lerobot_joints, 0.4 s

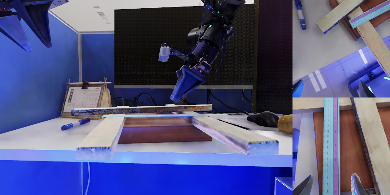R joints 16 116 98 -60 -32 -69, 398 -98 110, 2 55 -83, 100 -5 0, 47. L joints -17 74 73 -57 6 11, 306 195 215, 43 -25 -87, -50 -87 0, 68. Camera -24 -12 125, 100 -2 -5, -2 -100 0
{"right_j1.pos": 16.3, "right_j2.pos": 115.7, "right_j3.pos": 98.4, "right_j4.pos": -59.5, "right_j5.pos": -31.5, "right_j6.pos": -68.9, "right_grip.pos": 55, "left_j1.pos": -16.6, "left_j2.pos": 74.3, "left_j3.pos": 73.1, "left_j4.pos": -57.3, "left_j5.pos": 5.6, "left_j6.pos": 11.2, "left_grip.pos": 79}

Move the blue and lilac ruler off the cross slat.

{"right_j1.pos": 16.4, "right_j2.pos": 115.9, "right_j3.pos": 98.5, "right_j4.pos": -60.1, "right_j5.pos": -32.3, "right_j6.pos": -68.7, "right_grip.pos": 54, "left_j1.pos": -16.6, "left_j2.pos": 74.4, "left_j3.pos": 73.1, "left_j4.pos": -57.3, "left_j5.pos": 5.7, "left_j6.pos": 11.1, "left_grip.pos": 79}
